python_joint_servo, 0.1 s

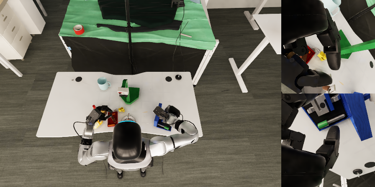R joints -36 -84 69 -19 51 37 -41, 270 -236 107, 9 33 -94, 94 -33 -2, 55, tips 0 49 133, -2 115 128, -44 44 62. L joints 5 37 6 -27 -17 34 -17, 254 125 200, 0 -91 -42, -100 0 0, 13, tips 18 -72 127, 17 -87 130, -33 -36 59. Camera -162 -46 1157, 50 -2 -86, -5 -100 0
right.servo_j([-0.632, -1.458, 1.207, -0.331, 0.888, 0.639, -0.724])
right.gripper.move(0.055)
right.move_thumb(0.000, 0.049, 0.133)
right.move_index(-0.002, 0.115, 0.128)
right.move_middle(-0.044, 0.044, 0.062)
left.servo_j([0.096, 0.640, 0.097, -0.479, -0.293, 0.588, -0.305])
left.gripper.move(0.013)
left.move_thumb(0.018, -0.072, 0.127)
left.move_index(0.017, -0.087, 0.130)
left.move_middle(-0.033, -0.036, 0.059)

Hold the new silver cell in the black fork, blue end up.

right.servo_j([-0.522, -1.465, 1.234, -0.171, 0.815, 0.376, -0.675])
right.gripper.move(0.061)
right.move_index(-0.002, 0.114, 0.128)
left.gripper.move(0.019)
